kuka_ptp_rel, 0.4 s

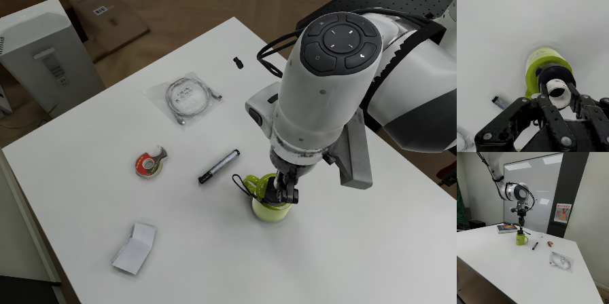R joints 10 25 -12 -117 6 141 42, 596 -16 154, -1 0 -100, 73 68 0, 30. Camera 811 75 691, -30 -34 -89, -75 66 0

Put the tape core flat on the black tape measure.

PTP_REL {A1 0.04, A2 0.92, A3 0.16, A4 0.37, A5 0.20, A6 0.52, A7 0.11}
GRIP(5.6)
